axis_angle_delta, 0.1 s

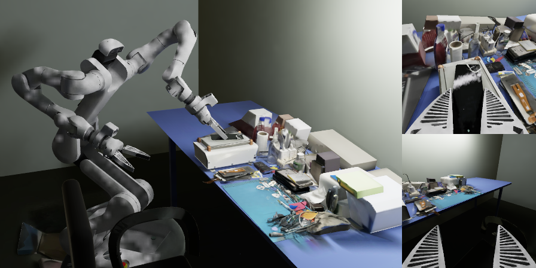R 281 -268 134, 93 -3 -37, -3 -100 0, 119. L 512 167 143, 60 30 -74, 43 -90 -2, 67. Camera 1066 -1665 841, -32 88 -34, 94 34 0

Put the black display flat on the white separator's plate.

right gripper: 11.9
left position: 0.0 0.0 -0.1; rotation: -0.13 -0.04 0.99 0.7; gripper: 6.1
